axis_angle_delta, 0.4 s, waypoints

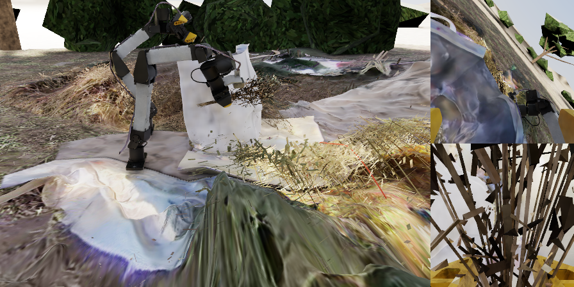R 374 -289 282, 45 41 -79, 12 -91 -40, 41. L 233 184 544, 76 -65 1, -45 -51 74, 93. Camera 210 -1986 628, 7 95 -29, 100 -7 1

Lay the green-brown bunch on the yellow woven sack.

right position: 1.1 -8.4 -14.8; rotation: -0.89 0.41 0.21 28.2; gripper: 3.6
left position: 0.4 0.2 -0.6; rotation: -0.56 0.83 0.03 3.5; gripper: 9.4
